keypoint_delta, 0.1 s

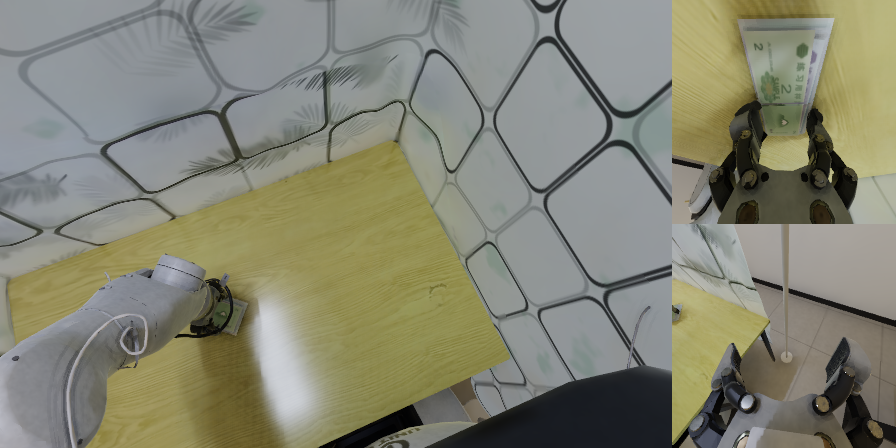R 445 607 440, -74 28 60, 63 1 77, 120. L -260 894 118, 0 100 1, 28 -1 96, 59. Camera 912, 0 94 34, 100 0 0

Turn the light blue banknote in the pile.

L500497500498501490503501509
